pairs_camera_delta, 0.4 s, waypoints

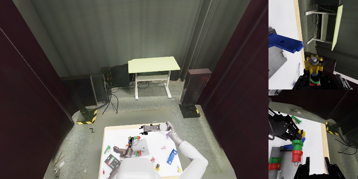R 63 399 1157, -77 32 54, -7 -90 43, 35. L -16 478 1154, 17 -29 94, -8 -96 -28, 20. Camera 1386, -3 -71 -71

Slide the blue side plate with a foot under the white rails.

R: position x=+62 y=+73 z=+87 rotation rx=-10.0 ry=+18.0 rz=-8.7 grip=+1 | L: position x=+42 y=+107 z=+71 rotation rx=-14.1 ry=-0.9 rz=-4.0 grip=-20
